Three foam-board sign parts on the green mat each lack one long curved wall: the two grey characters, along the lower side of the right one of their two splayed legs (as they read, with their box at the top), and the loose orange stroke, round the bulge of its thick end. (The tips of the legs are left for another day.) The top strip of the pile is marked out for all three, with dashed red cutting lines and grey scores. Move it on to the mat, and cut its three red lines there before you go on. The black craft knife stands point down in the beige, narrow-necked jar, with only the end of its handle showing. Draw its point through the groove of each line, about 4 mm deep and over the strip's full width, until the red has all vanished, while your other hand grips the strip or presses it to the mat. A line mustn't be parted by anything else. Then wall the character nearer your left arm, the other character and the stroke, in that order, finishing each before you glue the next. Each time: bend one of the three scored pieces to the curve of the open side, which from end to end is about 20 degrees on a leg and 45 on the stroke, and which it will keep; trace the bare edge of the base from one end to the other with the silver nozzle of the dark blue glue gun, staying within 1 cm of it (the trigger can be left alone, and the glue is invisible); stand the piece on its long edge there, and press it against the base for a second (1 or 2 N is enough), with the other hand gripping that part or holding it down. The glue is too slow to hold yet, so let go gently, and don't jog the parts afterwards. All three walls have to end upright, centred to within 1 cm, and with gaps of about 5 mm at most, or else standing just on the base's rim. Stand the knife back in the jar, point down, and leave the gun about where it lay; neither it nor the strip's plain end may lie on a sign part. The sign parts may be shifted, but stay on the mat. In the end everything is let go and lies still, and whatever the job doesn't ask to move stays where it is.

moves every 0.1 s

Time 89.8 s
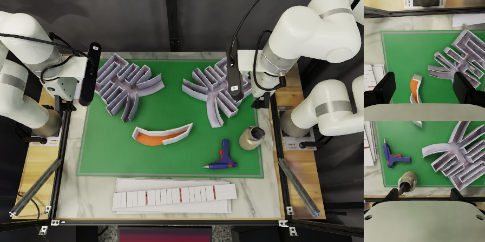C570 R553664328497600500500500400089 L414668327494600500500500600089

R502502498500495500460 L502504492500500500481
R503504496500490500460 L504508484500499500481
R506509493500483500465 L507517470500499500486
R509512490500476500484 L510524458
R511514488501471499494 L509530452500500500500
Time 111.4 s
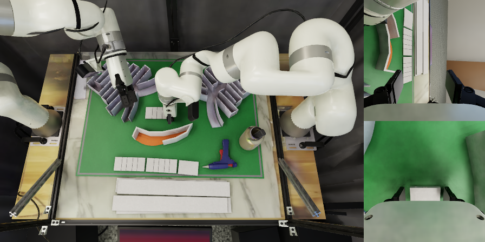C570 R484740343500600500500500600068 L453686327526555420501418443069

R501503500
hold
hold
R500500499500499500473 L500500500500500500463
R500500499500499500473 L500500500500500500463
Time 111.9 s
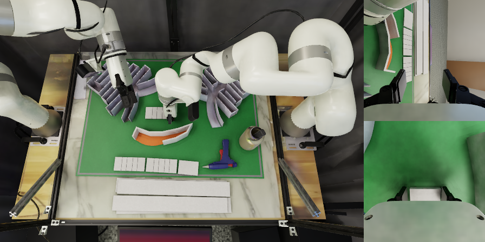C570 R484740343500600500499500600061 L453686327526555420501418443060

R500500500500500500481 L500500500500500500473
R500500500500500500488 L500500500500500500491
R500500500500500500488
R500500500500500500488
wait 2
R500490500
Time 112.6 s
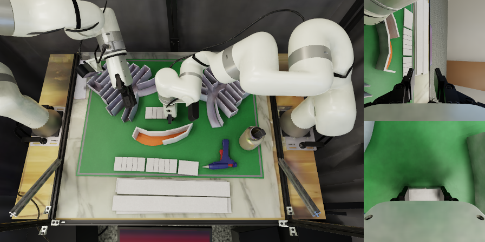C570 R484740343501600500499500600055 L453686327526555420501418443033

R500481500
R500464492504500500490 L502501499500501501500
R502453484508500500490 L505502497
R502452468514499502490 L509504494500502501500
R506459458519499501490 L512505492500503502500
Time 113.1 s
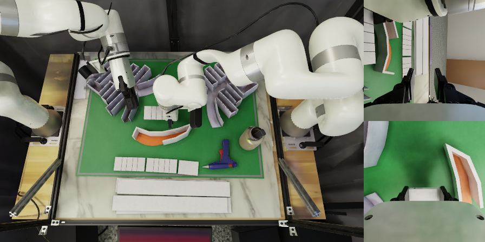C570 R487720333501598517500483598055 L455687325523555420501417444033

R509464451520499500490 L518506489501504503500
R508464451521499501490 L521507487501505503500
R506466452520498500490 L522507487500505503500
R505468455519499500490 L522508487500505504500
R502477466513500501490 L519507489500505503500
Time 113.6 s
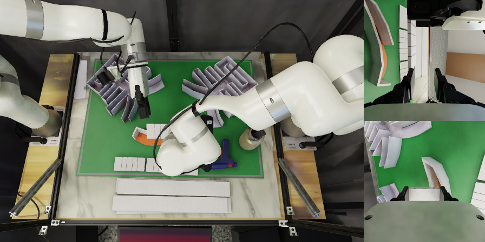C570 R493703309502585553500447585054 L465690318513556418502418443033

R500485477508499501490 L515506491500504502500
R499492490504499501490 L511504494
R498498496 L508503496500502501500
L504501498
hold
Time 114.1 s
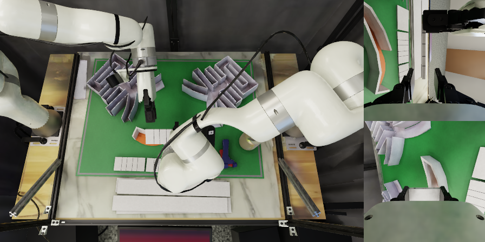C570 R493700305500582557499443582054 L470692316509556418501418443033

hold
hold
L501504495
L501509489
L500514483500499500500
L500517479
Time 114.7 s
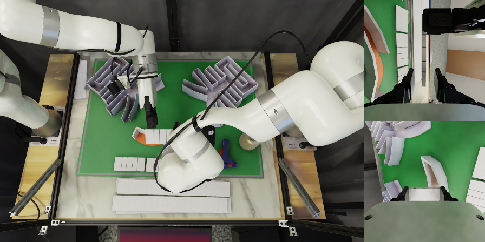C570 R492700305500582557499443582054 L471695312510557418501418443033

L499514481
L500510486
L500506493
L499503498
hold
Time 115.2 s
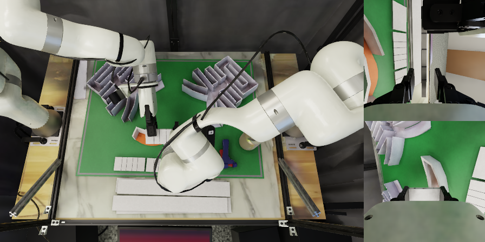C570 R492700305500582557499443582054 L471699305509557418501418443033

hold
hold
L500500500500500500467
L500500500500500500467
L500500500500500500479
L500500500500500500494
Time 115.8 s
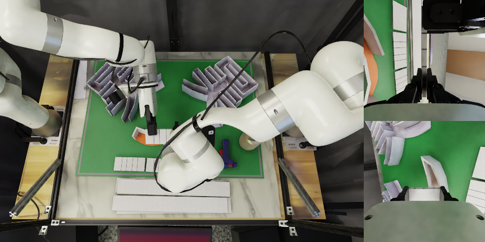C570 R492700305500582557499443582055 L471699305509557418501418443007

L500500500500500500494
L500500500500500500494
R500501500500499502490 L500500500500501498494
R500501501500498504490 L500501501500502497494
R501501502500496505490 L501501501499502496494
R501502502500495507490 L500501501500503495494
R501502502500495507490 L500501501500503495494
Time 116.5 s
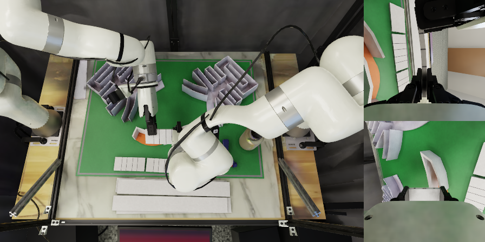C570 R492701305489582557500443582055 L470700306510556418493418444007

R501502502500495507490 L501500501500504495494
R501502501500496506490 L501500500500503497494
R501501501500497504490 L501500500500502497494
hold
hold
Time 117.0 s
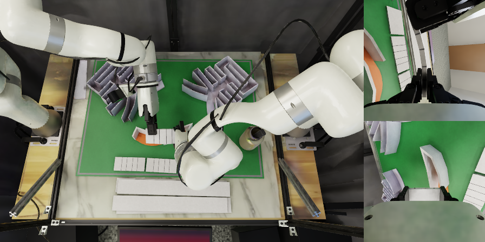C570 R492701306480581556500443582055 L471700306509555417488418444007

hold
hold
R500500500500500500514
R500499500500500500510
R502493495500500500507
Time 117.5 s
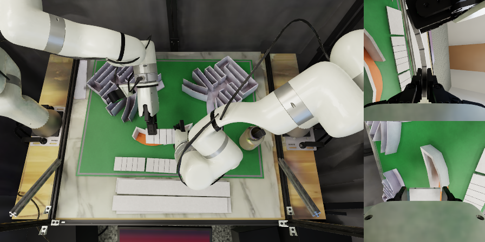C570 R493701306480581556500443582063 L471700306509555417487418444007

R504487490
R507484486499503501500
R511484485497507502500
R518497489493515504500 L498502500503498501494
R524511495491522505500 L495503499506497501494
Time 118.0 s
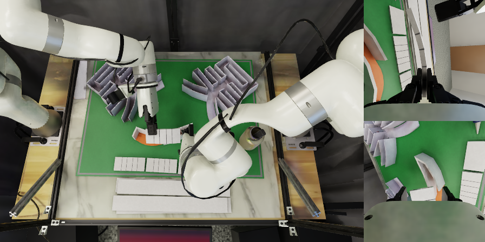C570 R500696300486584552518450585063 L470701306510558419489420441007

R532520498489527504500 L490504498511496502494
R536522498487531505500 L487506498516494503494
R537523499487531506500 L482506496520492504494
R538524499487532506500 L478508495523491505494
R539524500487532505500 L477508495525491504494
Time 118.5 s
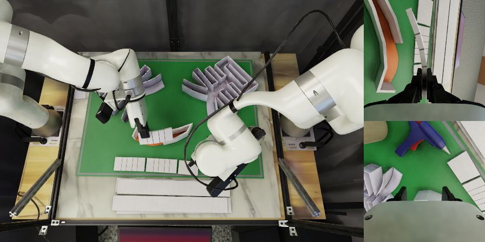C570 R518708298502595531572477566063 L462706305514584448508447416007

R539524500487531505500 L477509495525491504494
R540524500487532505500 L477509494524491505494
R540525500487532505500 L478509495524491505494
R538527501489529505500 L483507496520494504494
R536529502490527504500 L486506496517495503494
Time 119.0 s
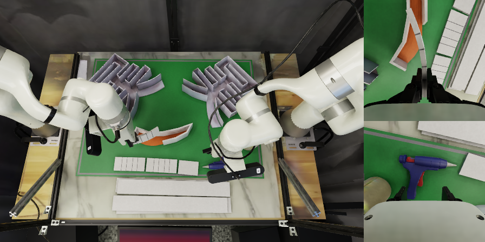C570 R537721296501600504599499514063 L451711304510599492528490405007

R525526502493516502500 L490504498512496502494
R515523503498506500500 L494503498507498501494
R507513501 L498501499504499500494
R504504501
hold
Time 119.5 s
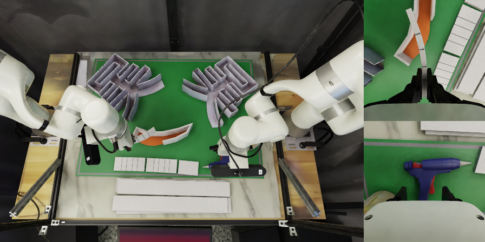C570 R542728297500600500600500503063 L449712303509600502531499405007

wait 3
R500507500
R500513500
R502521500
R502526500
R503522501
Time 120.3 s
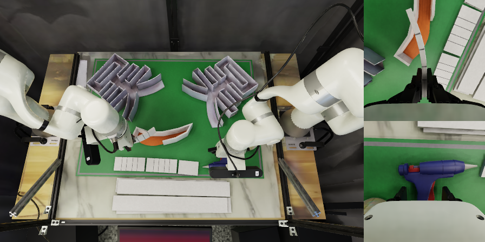C570 R541737297499600499600501503063 L449712303509600502531500405007

R503515501
R501507500
R501502500
R500500500
hold
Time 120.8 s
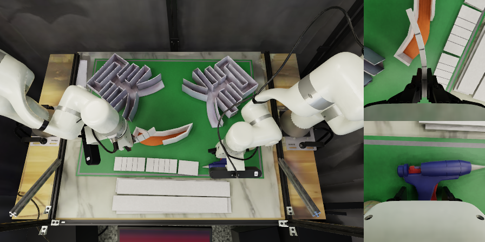C570 R542739297500600500600500503063 L449712303509600502531500405007

R500500500500500500460
R500500500500500500460
R500500500500500500469
R500500500500500500486
R500500500500500500486
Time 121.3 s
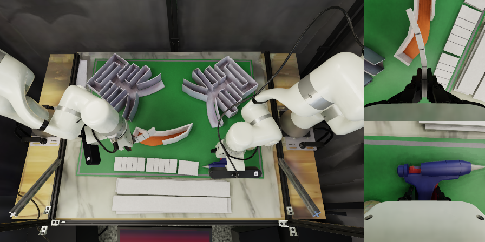C570 R542739297500600500600500503036 L449712303509600502531500405007

R500500500500500500486
R500491500
R500482500
R492469504498502500490
R486460509498504499490
R469468519496510498490
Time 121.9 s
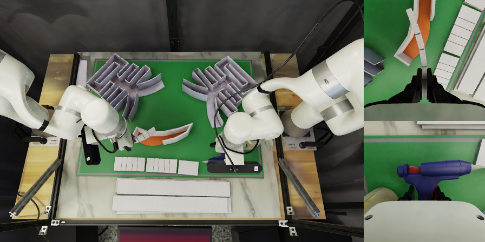C570 R539727301503600497600497498036 L449712303509600502531500405007

R456480529494516497490
R451489536494518495490
R447491539494519494490
R445492540494520493490
R444492540494519494490
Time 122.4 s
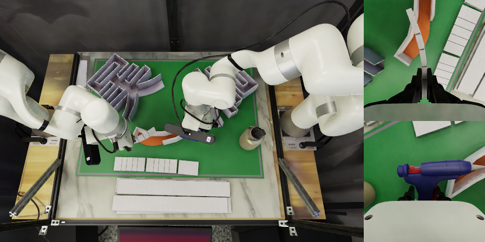C570 R514722321513598483592482465036 L449712303509600502531500405007

R443493540494519495490
R443493541494519494490
R443492541494519494490
R442492541494519495490
R447492539495517496490
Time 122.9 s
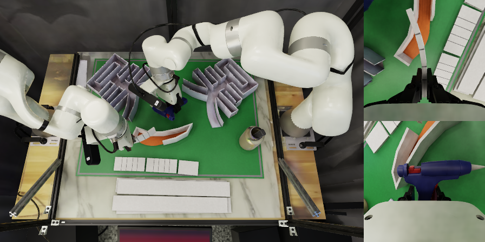C570 R487719341517592466569464438036 L449712303509600502531500405007

R451493537495515496490
R463494526496511498490
R473497518499507500490
R487497508
R495499503
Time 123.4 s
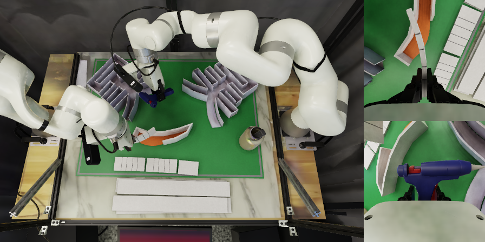C570 R474717351515590459558459430036 L449712303509600502531500405007

hold
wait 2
R500508500
R500517500
R502529499
R502536499
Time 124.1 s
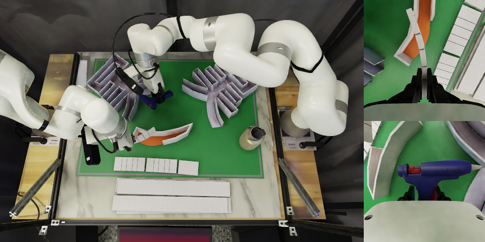C570 R473725351514590460558459430036 L449712303509600502531500405007

R502530499
R502520499
R506506499502503496490
R512499498505506492490
R514496497506509492490
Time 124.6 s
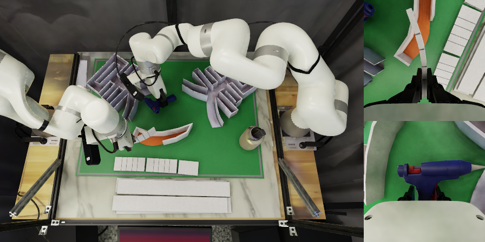C570 R477731350519591463549458424036 L449712303509600502531500405007

R517496496506512493490
R520498497503513496490
R521500498500513499490
R523501504500508499490
R523501507
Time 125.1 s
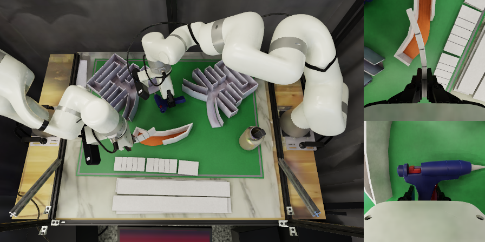C570 R486730351516592463532460414036 L449712303509600502531500405007

R519499509501504495490
R518497509503507491490
R512496508504506490490
R507496506503506490490
R501498503502503496490
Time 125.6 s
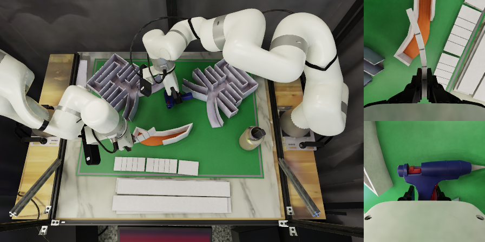C570 R493729354526590465516461409036 L449712303509600502531500405007

R499499502
hold
hold
hold
R500492500
R500482500
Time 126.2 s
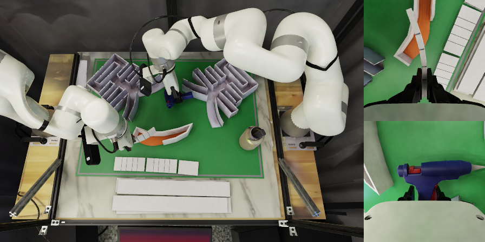C570 R494727354527590466516461409036 L449712303509600502531500405007

R499467501
R499457501
R505467492500494503490
R512481484501488505490
R527498468502481506490
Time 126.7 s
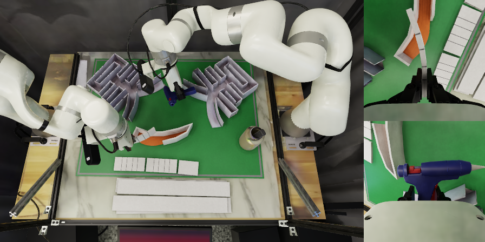C570 R497712349526592471531463412036 L449712303509600502531500405007

R536508459502474509490
R545513452502470509490
R548514451502470509490
R548513450502469509490
R548514451503469509490
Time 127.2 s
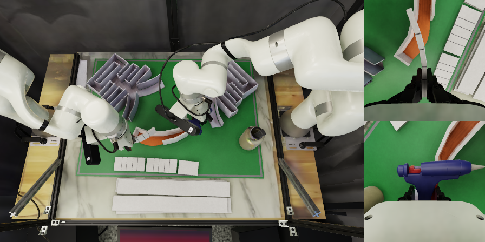C570 R515717327519597486577477440036 L449712303509600502531500405007

R548514451503469509490
R548514452503469510490
R545517455502470510490
R544520457502471509490
R532530471502480505490
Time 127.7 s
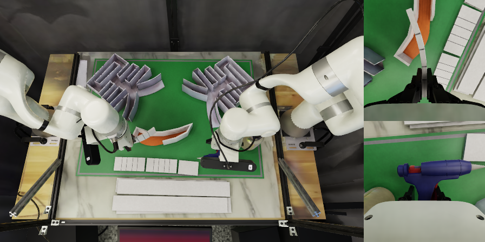C570 R538727300501600498600499496036 L449712303509600502531500405007

R521539484501489502490
R512534494501495500490
R507526500
R502513501
R502504501
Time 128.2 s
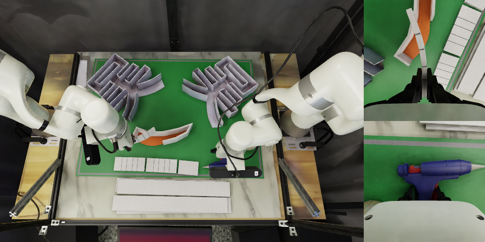C570 R542739297500600499600500504036 L449712303509600502531500405007

hold
hold
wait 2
R500500500500500500534
R500499500500500500534
R500491500500500500527
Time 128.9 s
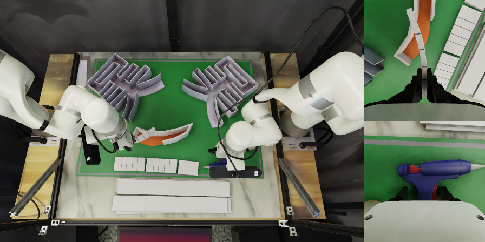C570 R542739297500600499600500504063 L449712303509600502531500405007

R500482500500500500510
R495472503500503501500
R492466507499505501500
R481475520497513500500
R471487532496521499500
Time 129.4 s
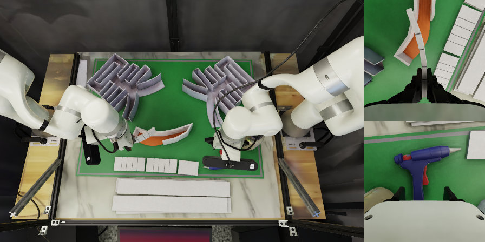C570 R537726304501600496599499488069 L449712303509600502531500405007

R465494543496527498500 L500500503
R460494549496531498500 L500501506
R459494550495531498500 L501501512
R457494550495531498500 L502501516
R457494550496531497500 L502501521
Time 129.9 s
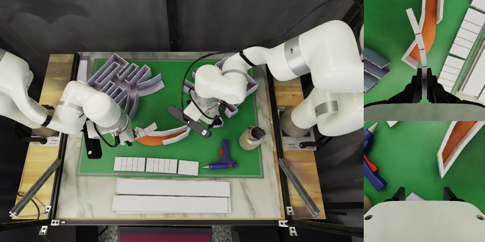C570 R517724330501599487575490435069 L450712309509600503530500405007

R457493550495531498500 L502502526
R456493551495531499500 L503502530
R456493552496530498500 L504502532
R456493552496530498500 L504502533
R455493552495531498500 L503503533
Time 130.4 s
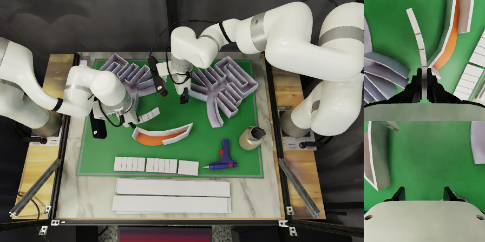C570 R494720356496597478523480405069 L452713326509600503530500405007

R456493552495531498500 L503503533
R455493552496530499500 L503503533
R455493552496530499500 L504502533500500501494
R456493553496531498500 L504502533
R459496550496528499500 L504502533
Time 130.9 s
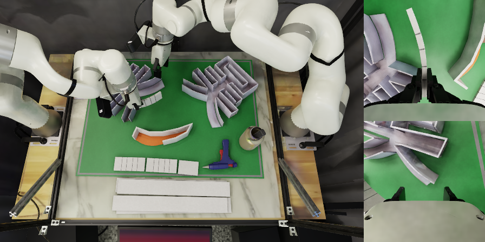C570 R472718383486596474464471411069 L453714344508600503529500404007

R461500545497525500500 L504503533
R475507530498516500500 L504502530
R485511516499507500500 L504502527
R494507506500503500500 L503502523
R498502502 L502502519
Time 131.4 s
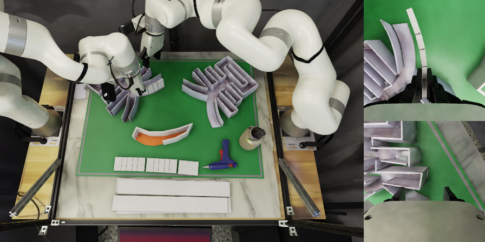C570 R462721394482595475446469422069 L455715357508600503530500404007

L502501513
L502500508
L501500504
hold
hold
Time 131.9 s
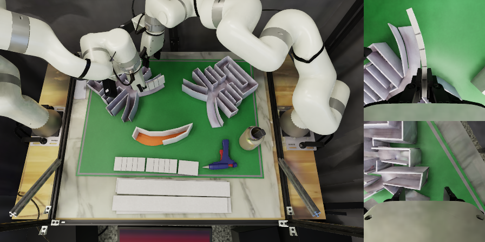C570 R462721394481595475446469422069 L455715361508600503530500405007

hold
R501508500 L500510500
R501515500 L500519501
R501521499 L497532500
R501522499 L498539500500499501494
R501516499 L495534499
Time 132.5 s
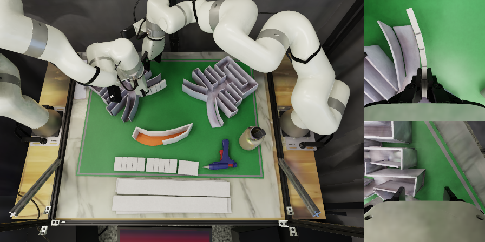C570 R462729394481595475446469422069 L456728362509600503531500405007

R501510499 L496524499
R500504499 L497512502
R500503499 L496506504
R501502499 L497502505
R501502499 L497501504
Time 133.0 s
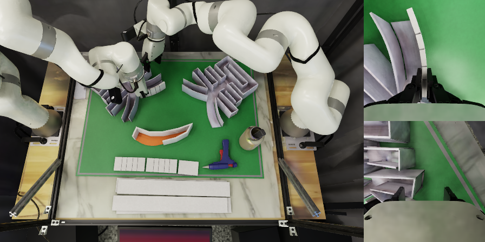C570 R462730394481595476446469422070 L455732363508600503531500405007

R501502499 L497501502
R501502499 L498501501
R501502499
R501502499
R501502499
R501502499
R501502499
R501502499
R501502499
R501502499
R501502499
R501502499
R501502499
R501502499
R501502499
R501502499
R501502499
R501502499
R501502499
R501502499
R501502499 L499501500500499500516
L499501500500499500516
L499501500500500500513
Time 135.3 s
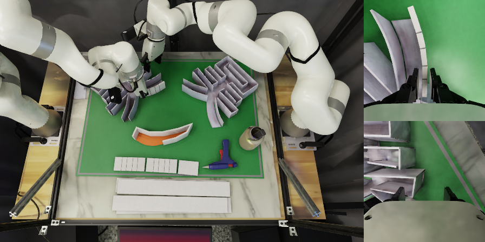C570 R462730394481595476446469422070 L454733364508600503531500405018

hold
L500493500
R501502499 L500486500
R501496499 L500470499499500499500
R500490499 L499459498498501498500
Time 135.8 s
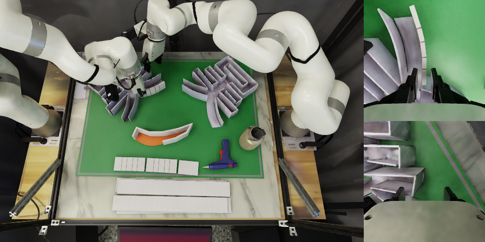C570 R463730394481595475446469422070 L453727363507600501531499405021

R500479496 L488457488489503494500
R500470494501499500500 L472462476480504492500
R504478476503496500500 L462465470475504491500
R508491460504494500500 L458465467472504490500
R515499443503492497500 L457466468472504491500
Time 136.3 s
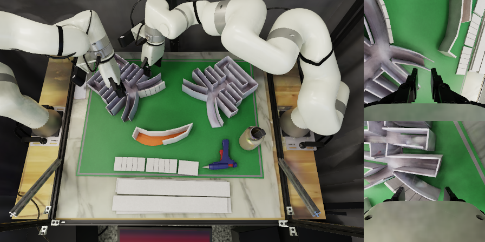C570 R465721380484596478451473417070 L435705347520588456518453414021

R518502437504491497500 L457467468473505491500
R518501433505490498500 L459469470474504491500
R519501435505490498500 L462471472475504492500
R518501435504490498500 L473480480482502494500
R518502435504491498500 L483488488489501497500
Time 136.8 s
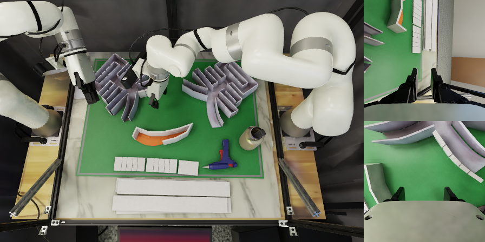C570 R474722345491598485466482408070 L416691332526557422502419441021

R517501436505491498500 L491495494495501499500
R517501435505490498500
R516500436505490498500
R516500436505490498500
R515500436505490498500
